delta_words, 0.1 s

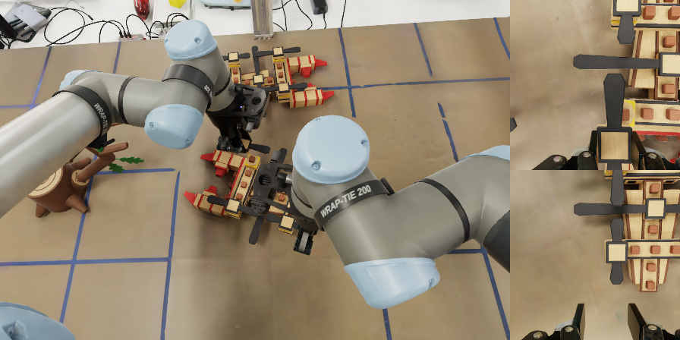R 58 608 158, 0 100 0, 32 0 95, 42. L -73 670 374, 18 98 -6, -30 0 -95, 31. Camera 786, -6 91 41, 100 7 0

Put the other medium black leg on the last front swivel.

R up 1 near 1 tipaway 0 close 1 L right 16 up 2 near 21 cw 2 close 31
